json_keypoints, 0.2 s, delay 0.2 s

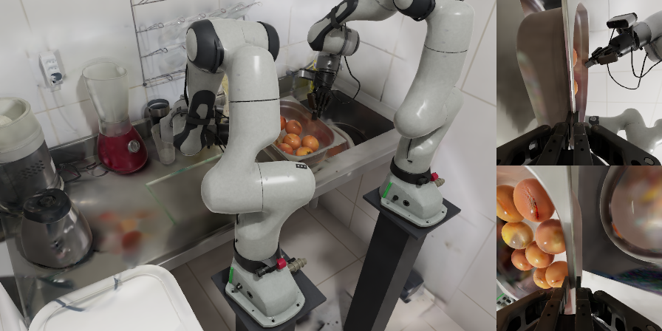R 401 -254 147, -30 40 -86, 4 -90 -43, 13. L 400 7 156, -32 -92 -21, -11 -18 98, 5. Camera -529 694 962, 64 -44 -63, -56 -83 1
{"right": {"points": [437.2, -301.8, 250.9, 400.0, -239.0, 154.2, 401.2, -268.8, 140.0]}, "left": {"points": [438.8, 117.7, 180.6, 398.8, 4.6, 167.8, 401.6, 9.1, 143.3]}}

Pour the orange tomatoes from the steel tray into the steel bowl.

{"right": {"points": [443.0, -363.0, 261.8, 412.9, -304.0, 161.2, 414.5, -322.3, 152.1]}, "left": {"points": [448.5, 58.2, 185.8, 415.3, -56.1, 166.9, 419.2, -52.1, 147.2]}}
